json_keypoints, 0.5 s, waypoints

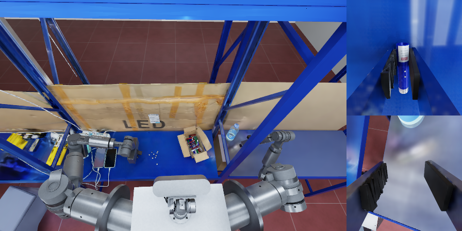R 396 -522 142, 27 23 -93, 21 -96 -18, 42. L 383 281 18, -1 0 -100, -100 8 1, 13. Camera -128 36 1299, 57 -4 -82, -4 -100 1
{"right": {"points": [363.6, -550.2, 254.4, 388.9, -492.2, 147.8, 402.2, -552.0, 136.6]}, "left": {"points": [384.0, 280.7, 137.7, 366.6, 282.5, 17.8, 399.9, 279.8, 17.6]}}

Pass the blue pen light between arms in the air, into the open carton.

{"right": {"points": [347.5, -561.7, 273.7, 381.8, -494.1, 175.8, 399.7, -550.1, 162.1]}, "left": {"points": [385.0, 275.1, 165.3, 369.5, 277.7, 45.4, 399.2, 271.9, 45.3]}}
